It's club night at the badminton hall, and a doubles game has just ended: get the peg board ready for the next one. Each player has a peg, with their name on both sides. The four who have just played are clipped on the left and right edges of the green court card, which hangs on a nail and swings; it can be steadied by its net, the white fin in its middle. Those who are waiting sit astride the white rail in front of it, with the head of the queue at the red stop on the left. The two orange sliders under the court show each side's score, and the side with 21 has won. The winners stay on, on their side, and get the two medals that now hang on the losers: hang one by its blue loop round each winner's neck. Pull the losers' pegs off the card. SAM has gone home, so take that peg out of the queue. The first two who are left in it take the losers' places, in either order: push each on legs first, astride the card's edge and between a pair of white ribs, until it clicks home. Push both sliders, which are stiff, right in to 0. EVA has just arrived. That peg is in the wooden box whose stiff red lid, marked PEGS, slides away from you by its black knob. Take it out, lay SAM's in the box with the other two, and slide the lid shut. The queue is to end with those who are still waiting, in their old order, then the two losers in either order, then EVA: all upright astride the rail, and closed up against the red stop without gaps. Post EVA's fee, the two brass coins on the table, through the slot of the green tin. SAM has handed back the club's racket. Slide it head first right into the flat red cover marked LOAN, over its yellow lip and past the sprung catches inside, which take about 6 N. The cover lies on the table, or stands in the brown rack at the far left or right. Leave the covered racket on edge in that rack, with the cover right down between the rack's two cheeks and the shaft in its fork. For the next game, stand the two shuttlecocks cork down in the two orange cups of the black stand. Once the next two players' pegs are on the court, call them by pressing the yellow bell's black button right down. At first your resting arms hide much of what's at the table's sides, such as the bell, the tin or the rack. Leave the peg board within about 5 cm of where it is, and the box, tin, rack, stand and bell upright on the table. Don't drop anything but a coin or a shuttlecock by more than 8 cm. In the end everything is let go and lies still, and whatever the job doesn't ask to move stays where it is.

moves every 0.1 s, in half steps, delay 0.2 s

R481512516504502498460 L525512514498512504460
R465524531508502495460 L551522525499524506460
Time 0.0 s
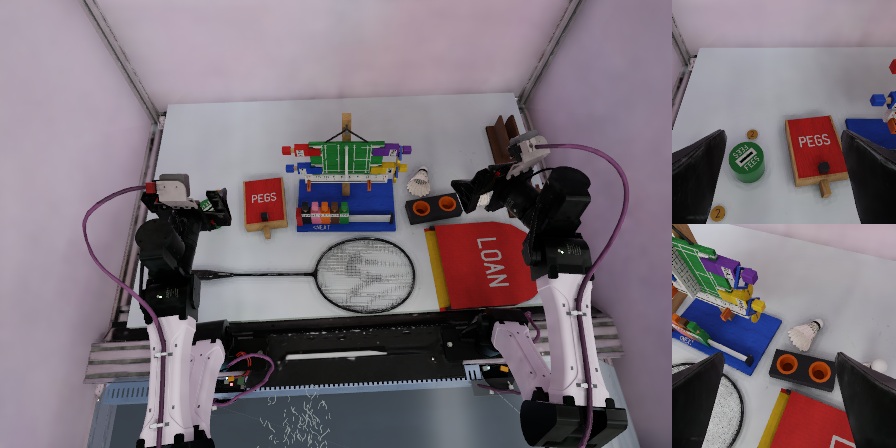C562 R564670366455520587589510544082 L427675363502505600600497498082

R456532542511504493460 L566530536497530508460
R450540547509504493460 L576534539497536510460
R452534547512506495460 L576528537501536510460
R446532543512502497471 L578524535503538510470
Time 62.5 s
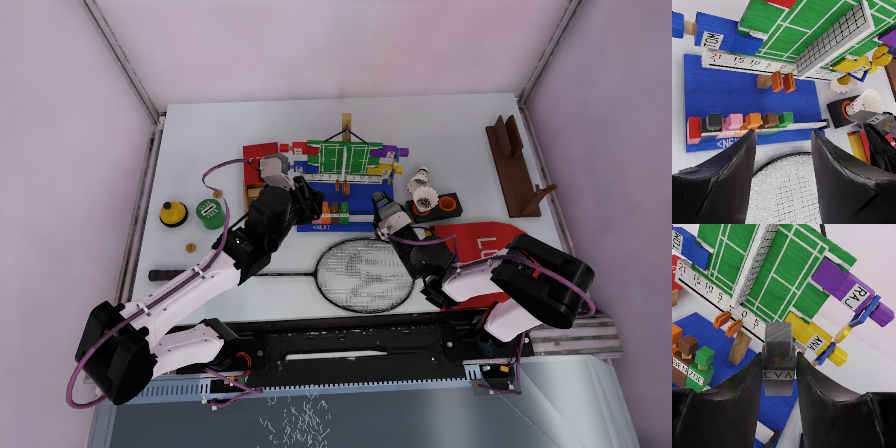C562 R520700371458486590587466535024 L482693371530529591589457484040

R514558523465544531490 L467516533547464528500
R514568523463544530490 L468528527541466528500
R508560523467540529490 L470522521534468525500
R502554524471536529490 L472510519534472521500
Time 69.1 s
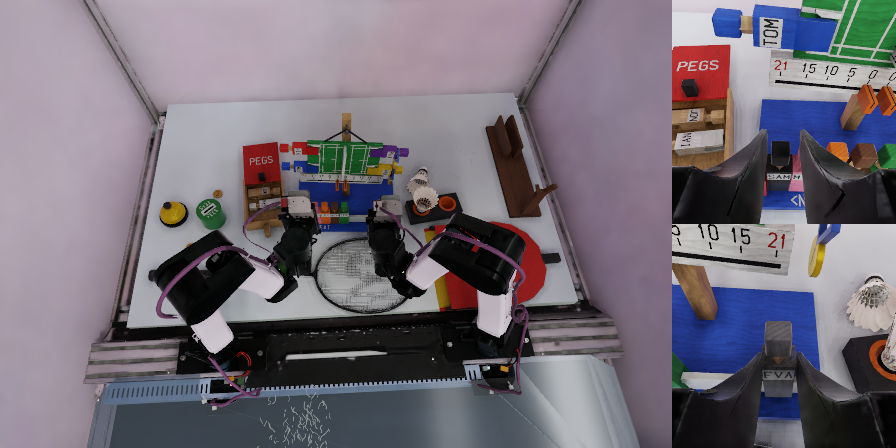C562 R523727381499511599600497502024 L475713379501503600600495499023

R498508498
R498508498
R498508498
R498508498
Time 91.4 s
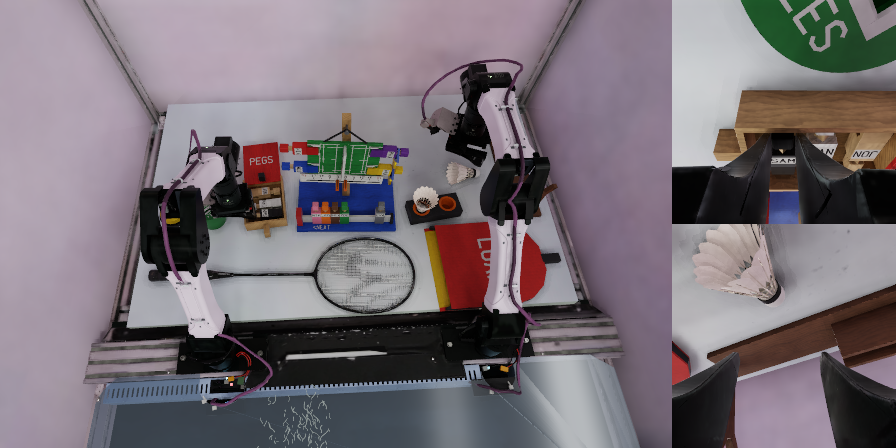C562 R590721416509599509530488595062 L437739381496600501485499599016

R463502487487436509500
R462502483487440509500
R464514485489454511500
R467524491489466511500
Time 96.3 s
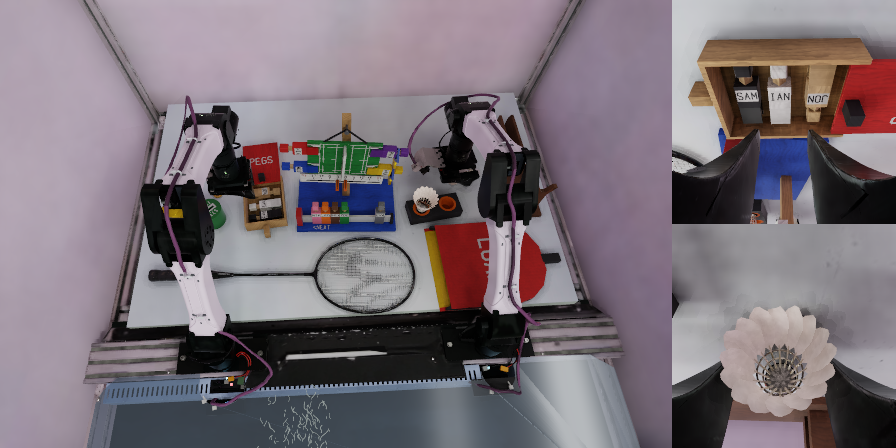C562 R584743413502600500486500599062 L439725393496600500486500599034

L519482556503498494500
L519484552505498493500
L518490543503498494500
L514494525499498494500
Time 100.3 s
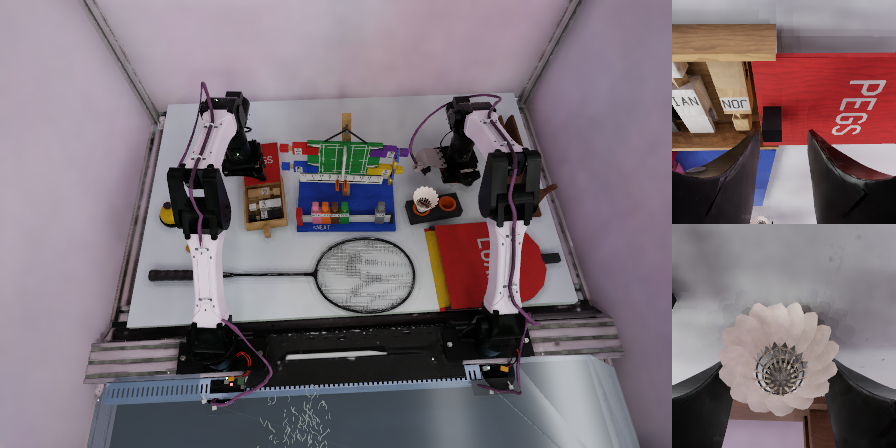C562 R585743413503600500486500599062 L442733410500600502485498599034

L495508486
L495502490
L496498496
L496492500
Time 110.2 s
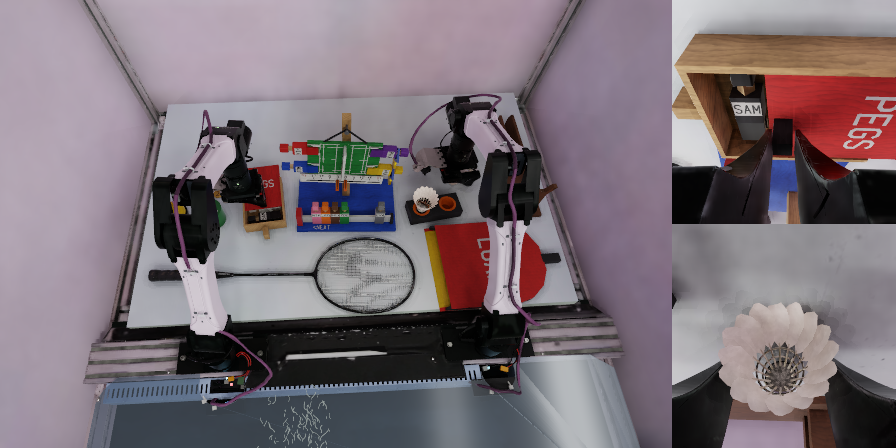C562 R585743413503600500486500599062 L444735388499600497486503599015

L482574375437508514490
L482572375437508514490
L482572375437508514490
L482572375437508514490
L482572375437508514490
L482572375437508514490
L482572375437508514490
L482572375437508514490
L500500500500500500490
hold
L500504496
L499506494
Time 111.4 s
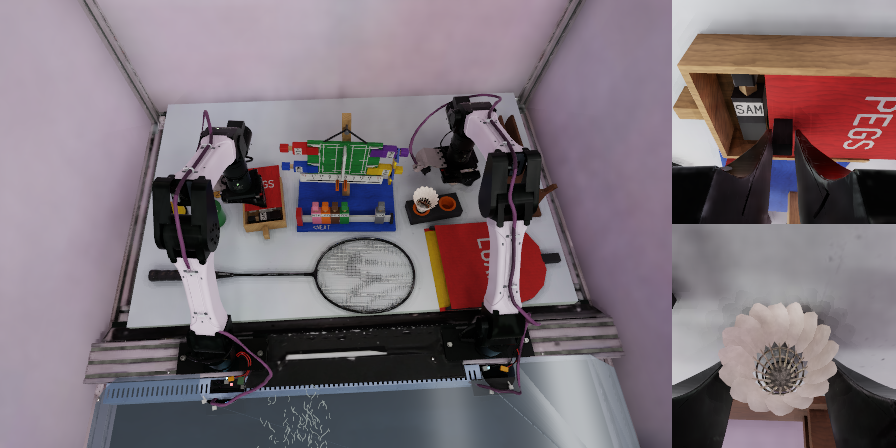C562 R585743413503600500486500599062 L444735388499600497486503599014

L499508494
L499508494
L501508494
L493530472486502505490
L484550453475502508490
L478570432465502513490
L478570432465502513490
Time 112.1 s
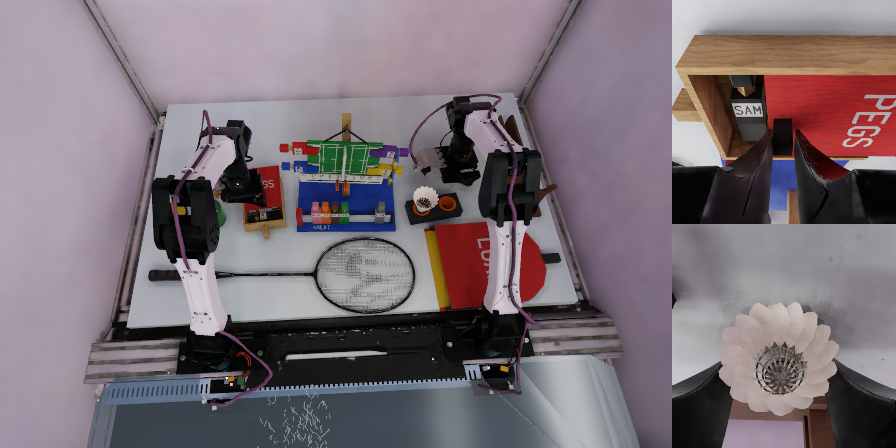C562 R585743413503600500486500599062 L444735387500600498486502599014

L481568403455504512490
L482564373445506513490
L482564367441506513490
L482566347433508514490
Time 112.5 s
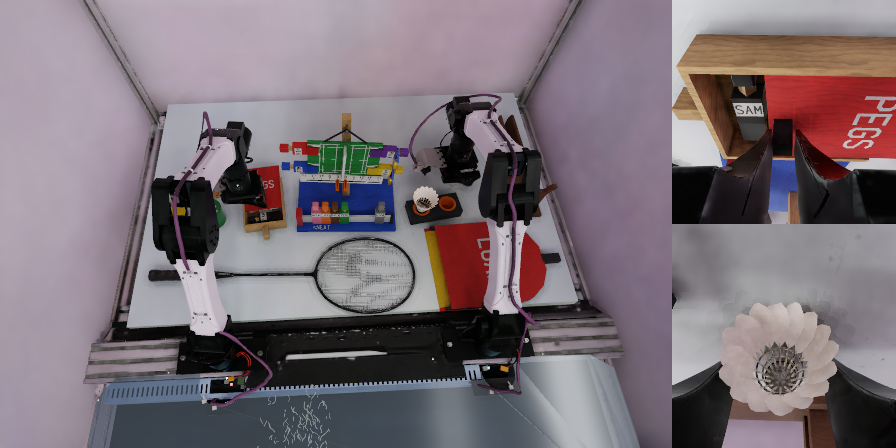C562 R585743413503600500486500599062 L444735386500600498486502599014

L481564357435508514490
L481564363435506514490
L480564371437506514490
L480566349429508515490
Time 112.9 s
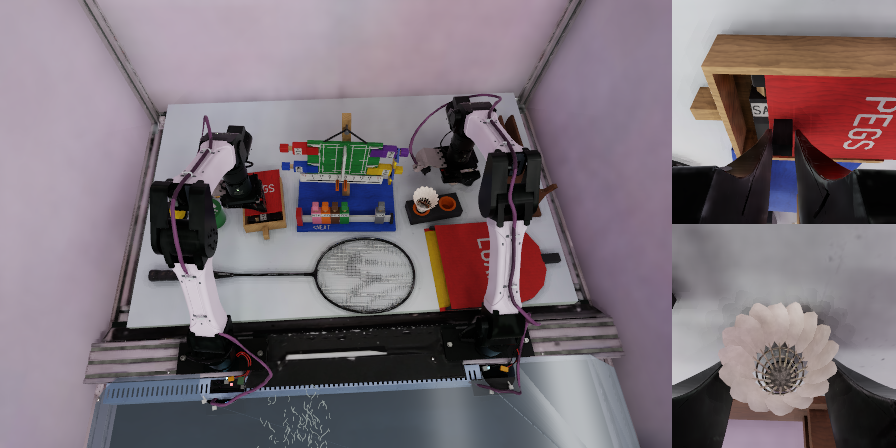C562 R585743413503600500486500599062 L445735383500600497486503599015

L480566349429508515490
L480566351429508515490
L479566359431508514490
L479566361431508514490
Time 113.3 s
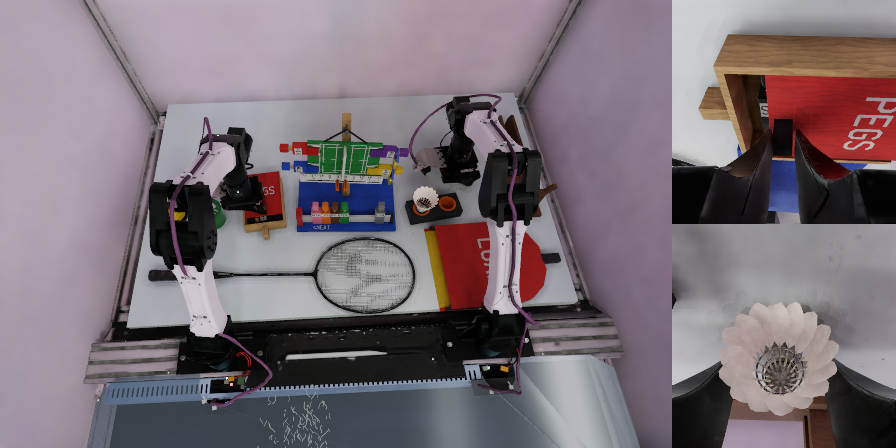C562 R585743413503600500486500599062 L445735382499600496487504599015

L479566361431508514490
L479566361431508514490
L479566361431508514490
L479566361431508514490
L479566361431508514490
L479566361431508514490
L479566361431508514490
L479566363431508514490
L479566363431508514490
L500500500500500500490
hold
L500502496
L499504494
L492526475490502505490
L484548453483502510490
L476566436475502514490
L477564408463504513490
L481562377447506515490
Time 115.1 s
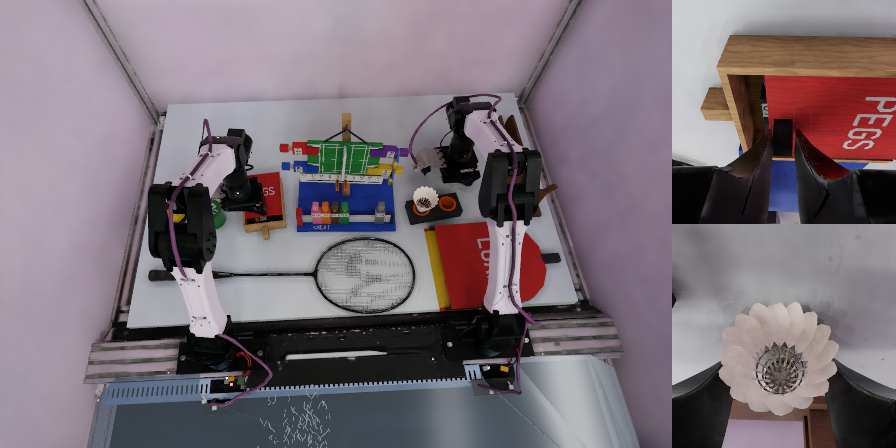C562 R585743413503600500486500599062 L445736382500600499487501599014

L479560365441506515490
L480562347435508514490
L478562353435508514490
L479562361437508516490
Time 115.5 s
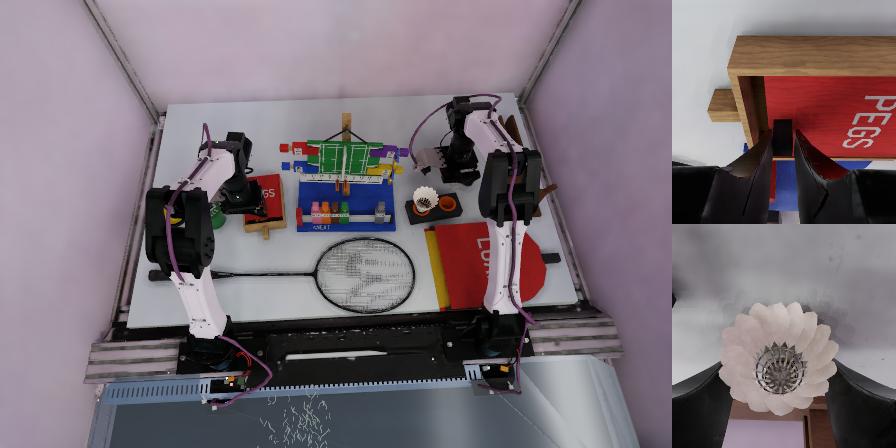C562 R585743413503600500486500599062 L445736379500600499487501599014

L478564347429508515490
L478564349431508514490
L478564351431508514490
L477562358431508516490
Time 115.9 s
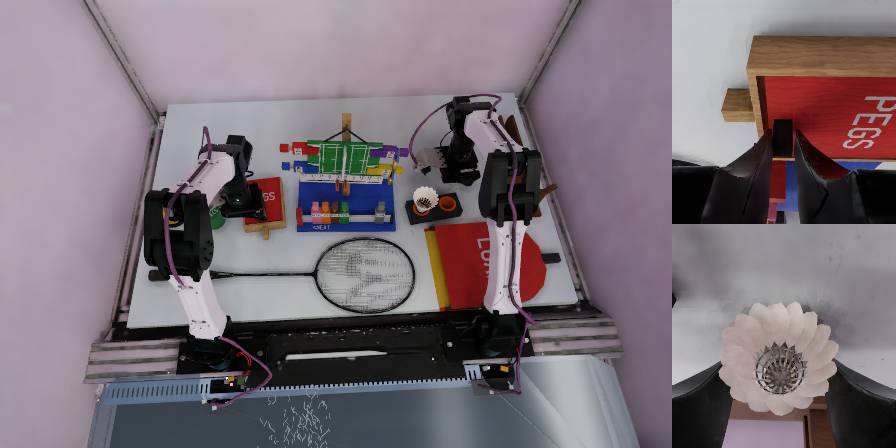C562 R585743413503600500486500599062 L445736377500600498487502599014

L477562362431508516490
L477562362431508516490
L477562362431508514490
L477562362431508516490
L477562362431508516490
L477562362431508514490
L477562362431508514490
L477562362431508516490
L477562362431508516490
L477562362431508516490
L500500500500500500490
hold
L500502496
L499504494
R500500500500500500460 L499504494496500500527
R500500500500500500460 L499506494496500500527
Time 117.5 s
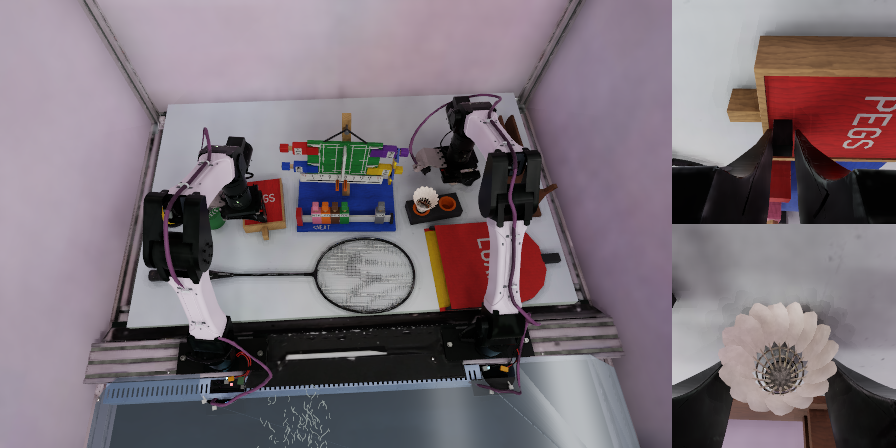C562 R585743413503600500486500599058 L445735376500600498487502599014

R500500500500500500463 L499506494496500500525
R500500500500500500472 L500506496
R500500500500500500472 L500506496
R500500500500500500472 L500504498
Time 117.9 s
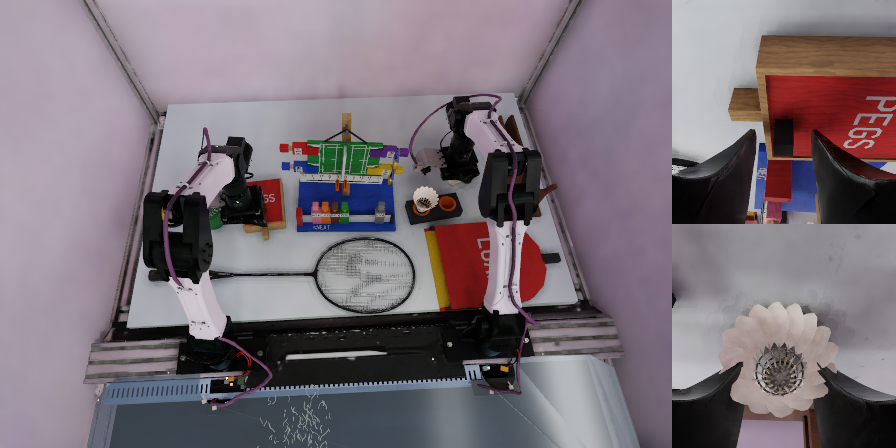C562 R585743413503600500486500599044 L445735376500600498487502599040

L500504498
L500504500
L500504500
L500490504506500499500
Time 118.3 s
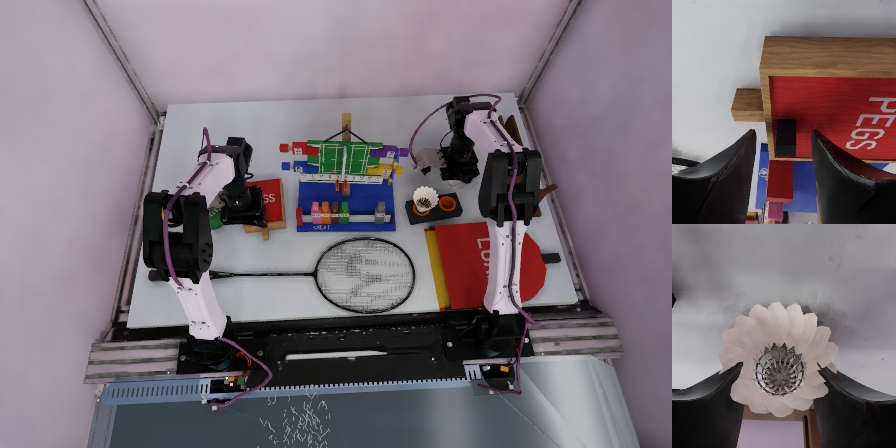C562 R585743413503600500486500599044 L445735375500600497487503599040

L501474508510500499500
R502472496 L501460510516500499500
R501444492496500498490 L501446514520500498500
R493430489499506508490 L503424516528502499500
R484428483502510520490 L507410515534504501500
R481452474498512524490 L507412515534504503500
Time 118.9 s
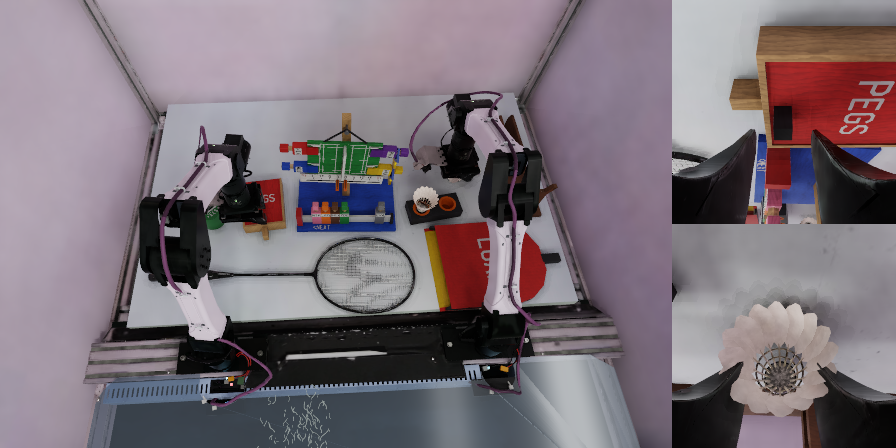C562 R585737415503600502486498599044 L445730377500600504487496599040

R477472472499518534490 L517430514536508517500
R476488476504524542490 L523454514533512529500
R473496472505528550490 L539472510532518539500
R471496471507530554490 L549478512534520543500
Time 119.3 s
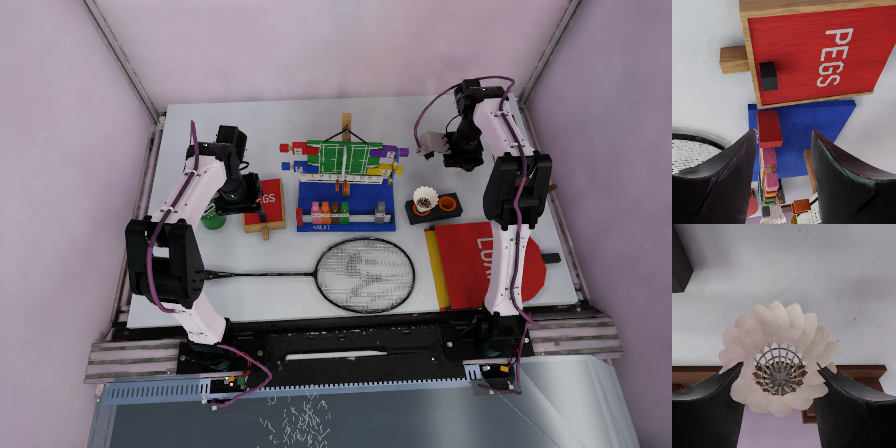C562 R582728412489599507494493600044 L449717377495598521495479598040

R468490479509530555490 L550476515538520543500
R466490485511528555490 L548470520540520540500
R464490485511528557490 L546466522542518540500
R462492485511528557490 L546466524542518540500
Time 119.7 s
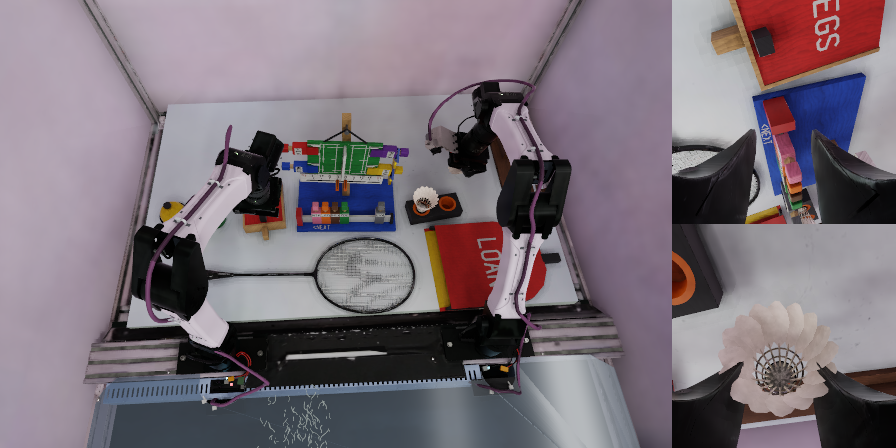C562 R580725407469594514510489599044 L460716375481592534516469594040

R464490485511528557490 L548466522544518538500
R463488489513528557490 L548466524544518538500
R465484491513526559490 L551468525544518538500
R465484491513526559490 L553470525542518538500
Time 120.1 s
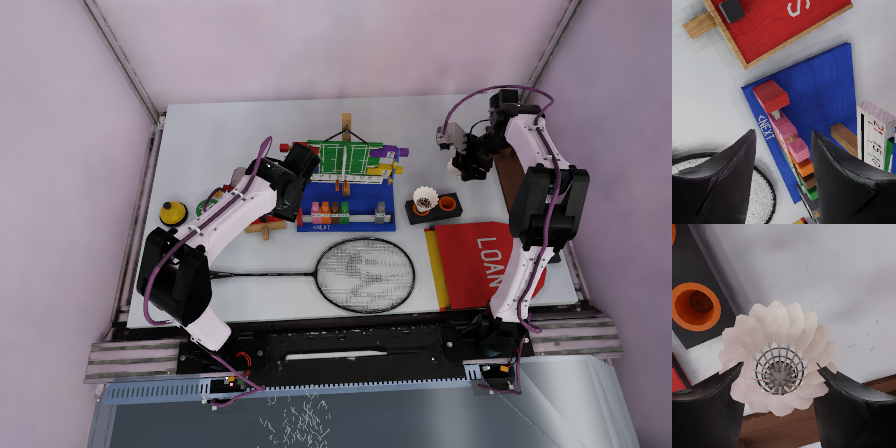C562 R577722403451584524526488596044 L469712375472582551535460585040

R467480495515526559490 L555474525540520540500
R467480493515526559490 L559476527540520542500
R467476495515526559490 L563472528540522542500
R470472497517526559490 L567464532542524540500
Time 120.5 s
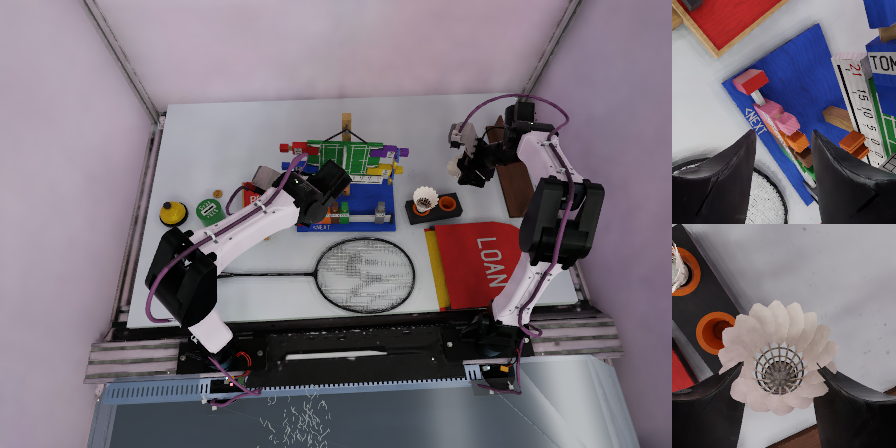C562 R574720399438570537542490590044 L478711374466568565553457573040

R472470499517526559490 L571458534544524538500
R474468496517524559490 L575454533546524536500
R475472490517522557490 L579452533546524536500
R476478482515520553490 L583452530546524536500
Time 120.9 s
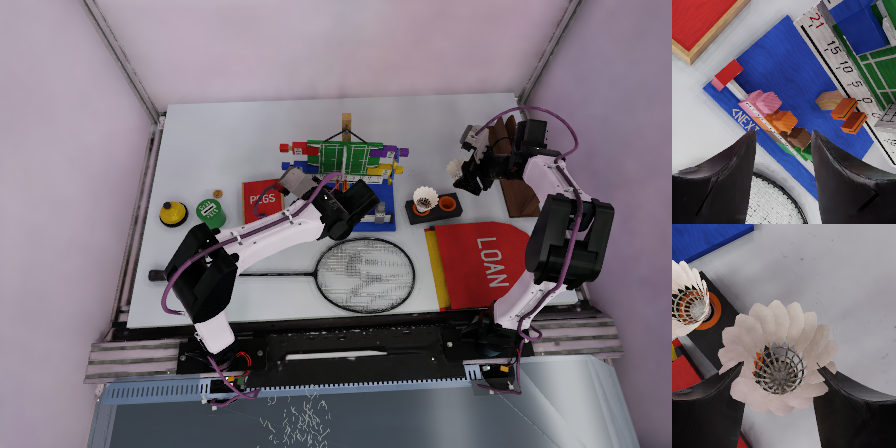C562 R571717395431552550557496582044 L488710374466552578571460558040

R481484486514516545490 L585448532546524536500
R483486494514512539490 L589444530545524534500
R488494499515508531490 L585444528545522530500
R489504495512504525490 L578448523543518528500
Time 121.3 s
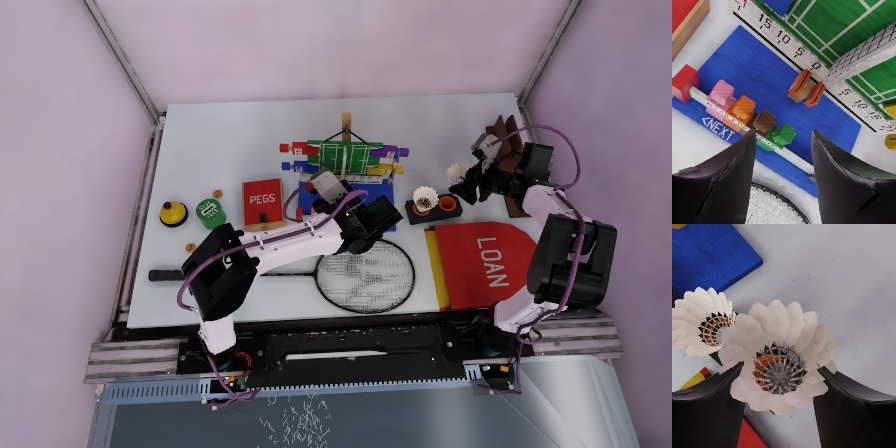C562 R569716392428538559565504576044 L499707376471536589584465542040

R491530491506502518490 L562460516537514527500
R493550491501500514490 L551468511532512525500
R495544494501498510490 L543470508530510523500
R496540496499498508490 L537470505530508519500
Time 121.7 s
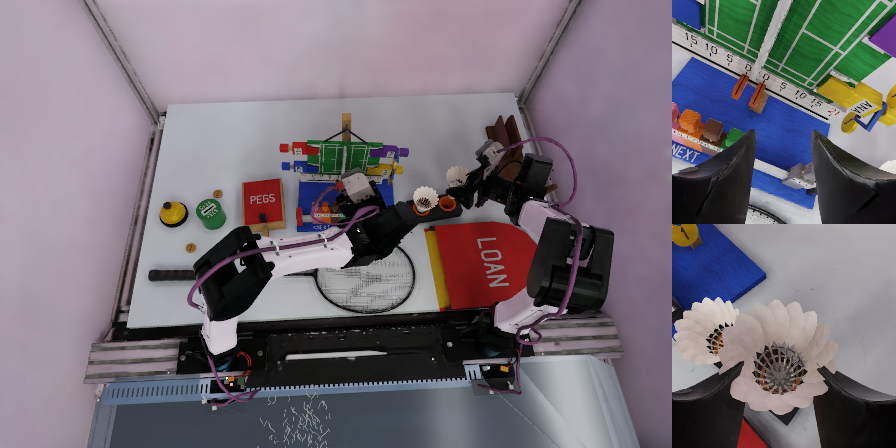C562 R568717391428530563567507574044 L510703378480519596593473525040

R498526498499496506490 L536468503528508520500
R498518496501496506490 L536470501528510522500
R497522494499496506490 L542474498526512524500
R497522494499496506490 L546482498526516526500
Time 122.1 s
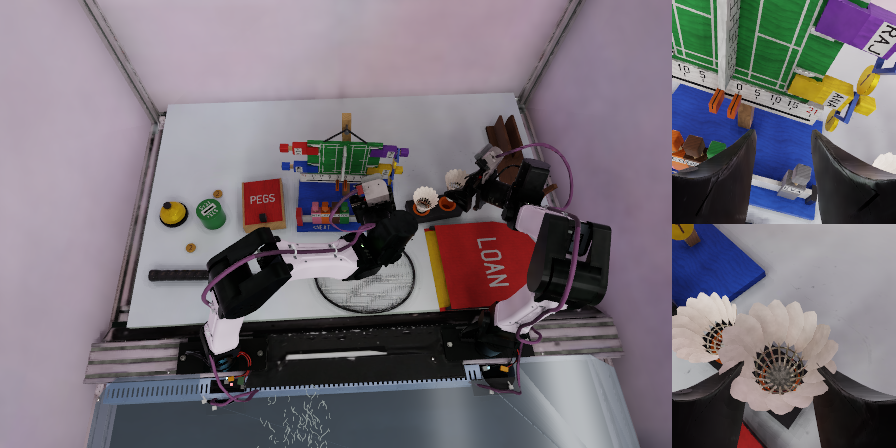C562 R568720391428529563567507574044 L516701379485504599598485515040

R497522494496498504490 L556490499527520528500
R497514494 L562492500524524526500
R498504498 L564486502524526520500
L557468513523522510500
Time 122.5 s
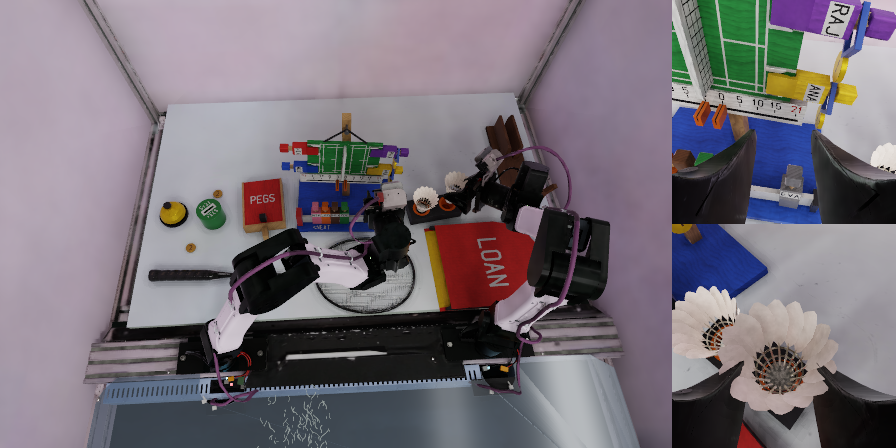C562 R567722390426528562566510574044 L521704379491496599600501509040

L546456522520518500500
L537456527518514496500
R500504498 L530464525516512495500
L524474526514510495500
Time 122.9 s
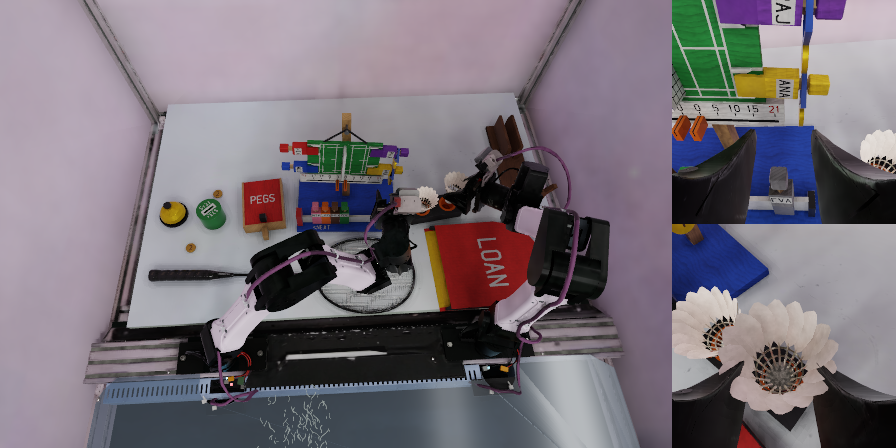C562 R567722390426527562566509575044 L527703380499490599600509502040

L521480526512508495500
L520480524510508495500
L518478522509508493500
L518478522509506493500
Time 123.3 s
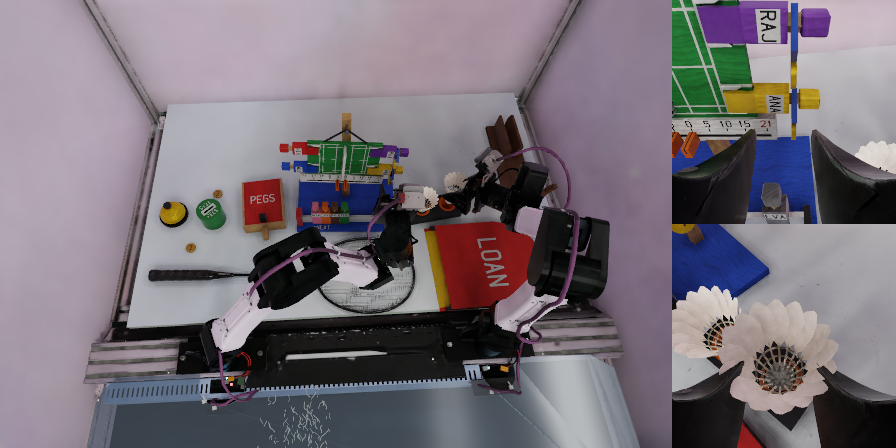C562 R567722390426527562566509575044 L528702383500489599599510501040

L516482519510506495500
L517486514508506495500
L515488509508508495500
L515486507507506493500
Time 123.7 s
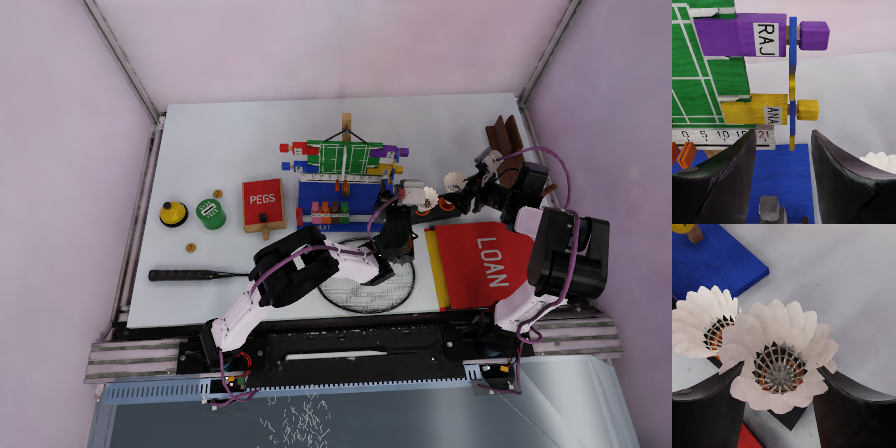C562 R567722390426527562566509575044 L528702385500488599599510501040

L515484507507506493500
L515484507507506493500
L513486507507506493500
L509488505505504493500
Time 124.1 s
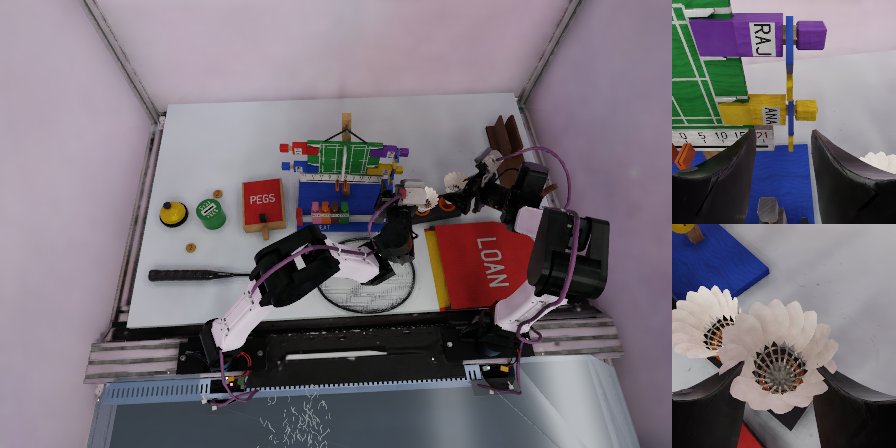C562 R567722390426527562566509575044 L529701385501487599599510500040

L502492504504502496500
L500494502
hold
hold
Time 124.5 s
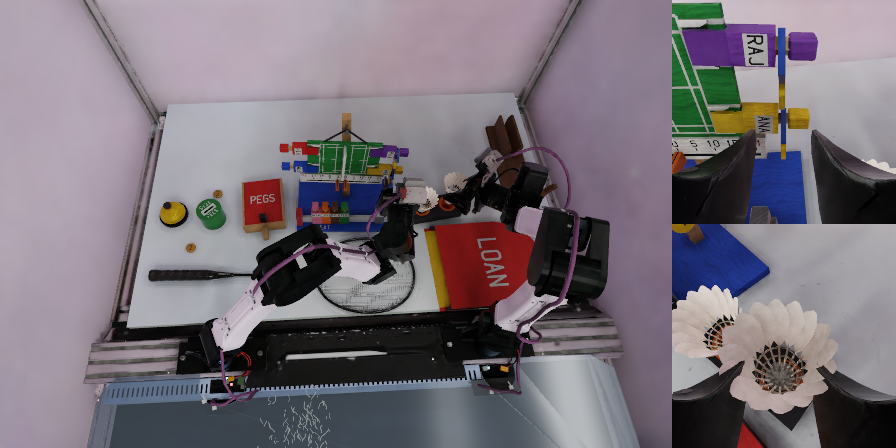C562 R567722390426528562566510575043 L530700386503484599600507498040

hold
hold
R502508504504500500490 L500500504498500502484
R503516506506500497490 L501498508498500502484
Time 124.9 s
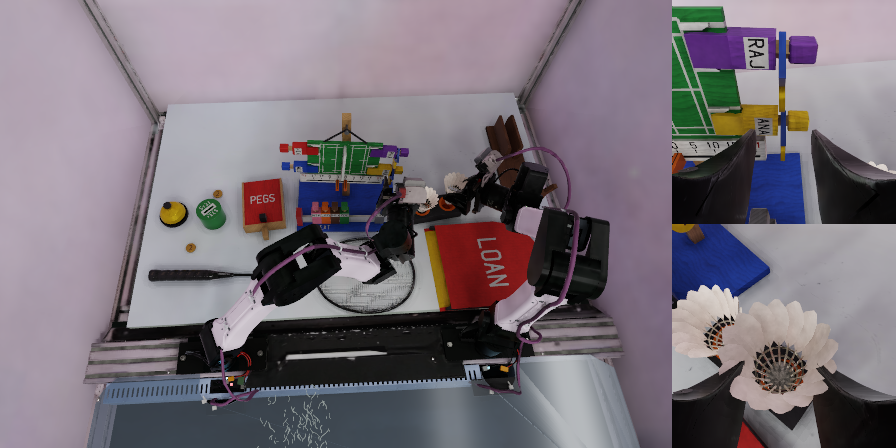C562 R567722390426528561566510575043 L530700386503484599600507498040

R503530506506500497490 L501496512498500502488
R503534508508500497490 L501496514
R503532508508500497490 L502496520
R503526508508500497490 L504498524
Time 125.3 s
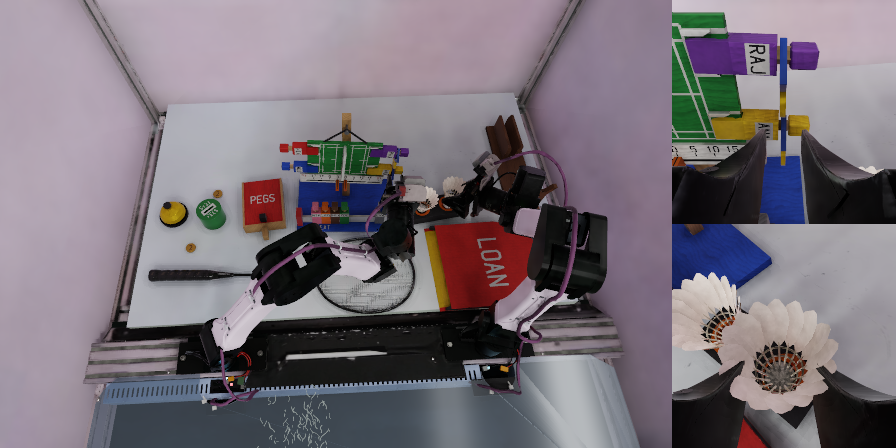C562 R567728389426529561566512574043 L530698387502484599600507499025

R502522504506500497490 L504500524
R502516504 L504504520
R502510502 L504510518
R502510502 L505510516
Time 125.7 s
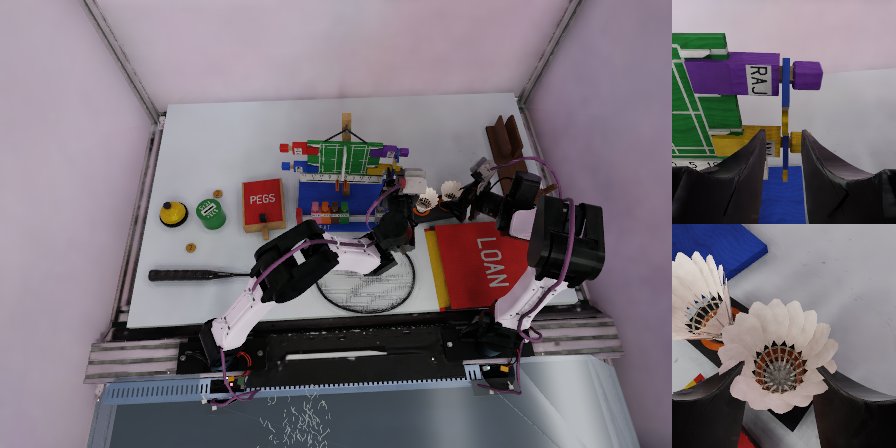C562 R567731390426528561565511575043 L529696391502483599600507499025

R504510500 L506510518
R504510500 L504508520
R504510500 L504508518498502500500
R504510500 L503510512
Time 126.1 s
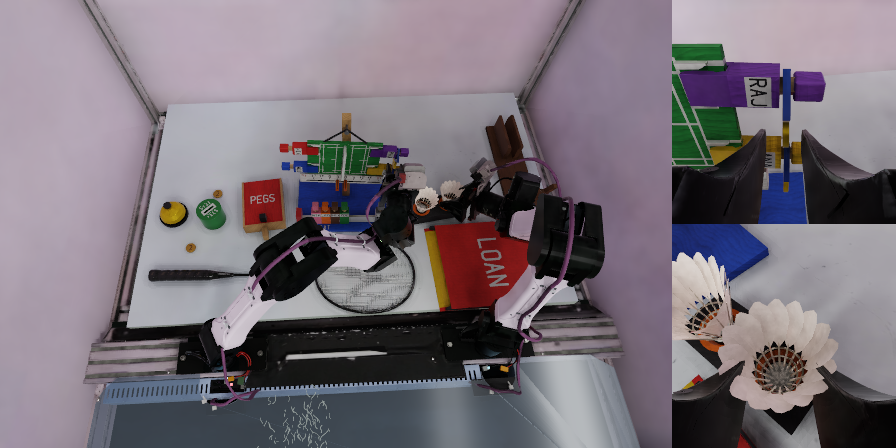C562 R567731390425527561565510575043 L530696393502483599600507499025

R504510500 L505512506
R504510500 L504512502
R504510500 L504510502
R504510500 L504510502
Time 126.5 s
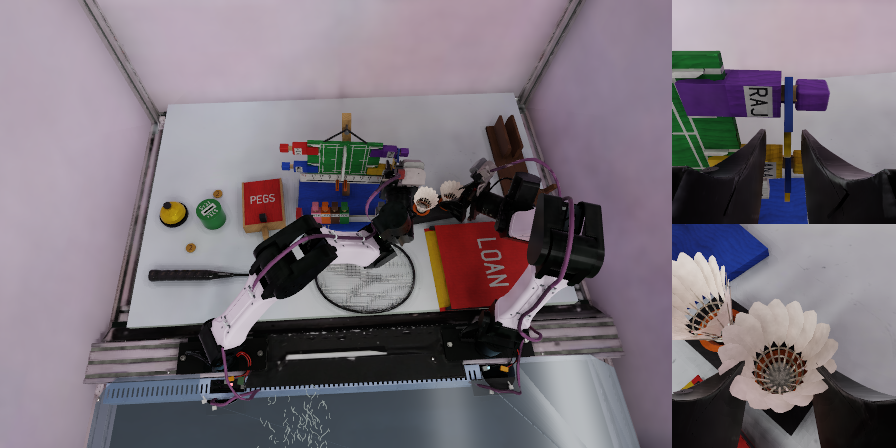C562 R567731390425526561565509576043 L530696395502483599600508499025

R504508498 L504510500
R504508498 L502508500
R504508498 L500504500
R504508498
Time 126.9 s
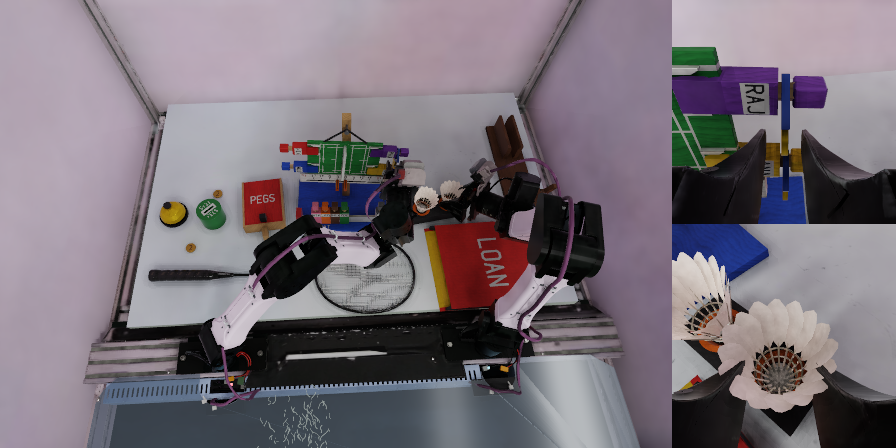C562 R567731390425526561565509576043 L530697395503484599600508498025

R502508498
R502508498
R502508498
R502508498
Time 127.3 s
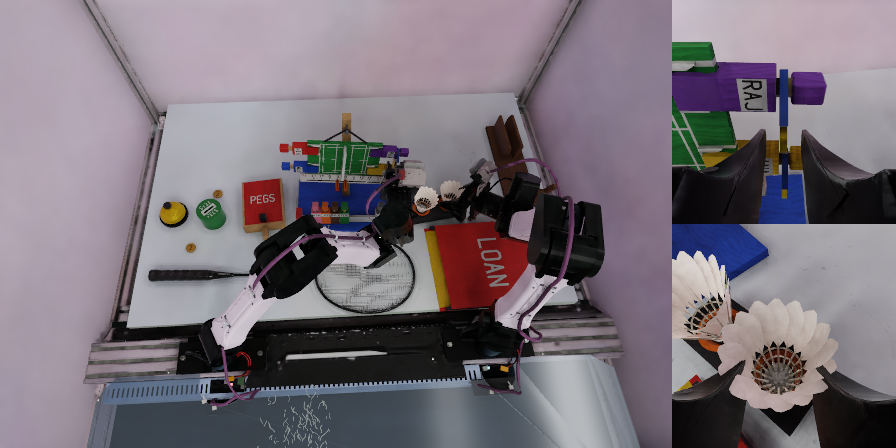C562 R567732390425526561565508576043 L530697395503484599600508498025

R502508498
R502508498
R502506498
R502506498
R502506498
R502506498496502500529 L500498500500500500476
R500506498496502500529 L500498500500500500476
R500504498496500502526 L500500500500500500484
R500496502 L502502498
R500496502
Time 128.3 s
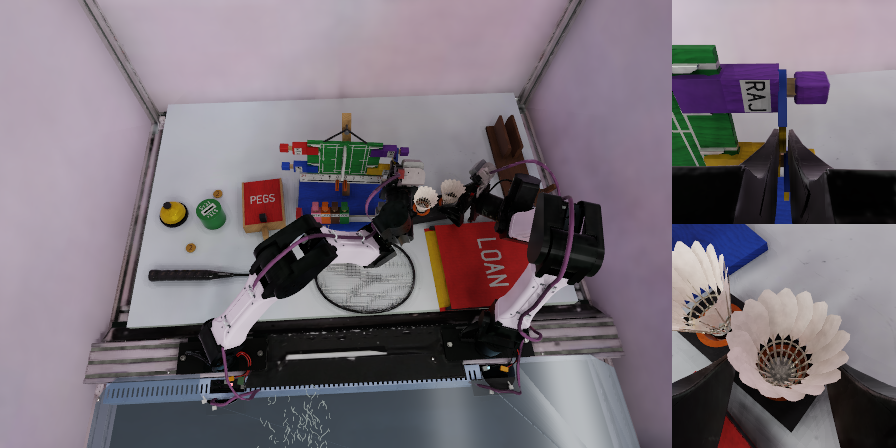C562 R567733390426527561565509575070 L530697395503484599600507499005

L502502498
R498496502
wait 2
R514494475496496502500 L502500496498498500497
R527492449494492503500 L503496494498496498497
R525492449494492503500 L501496494
R538476452500498502500 L501508494486496501497
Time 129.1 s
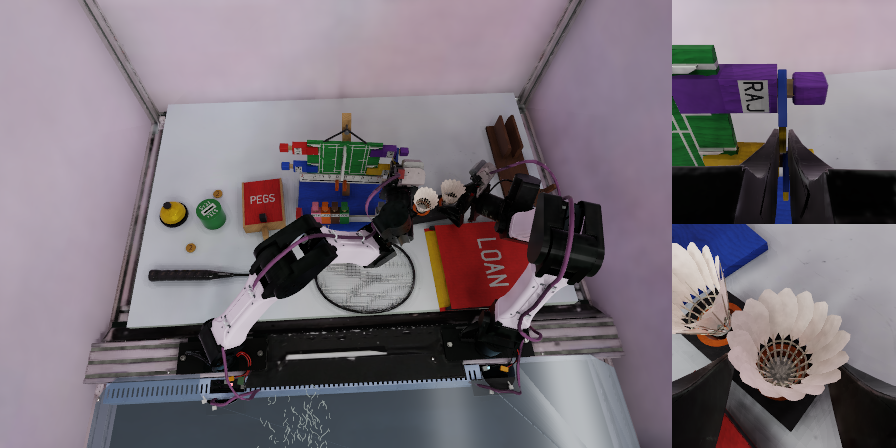C562 R571733387426529561566510574070 L530697395503485599600508498005

R539454464512498499500 L501518494474496504497
R533434483526496496500 L499516494474496504497
R529408489530508497500 L497506488470496503497
R515398489528518501500 L497510484464496505497
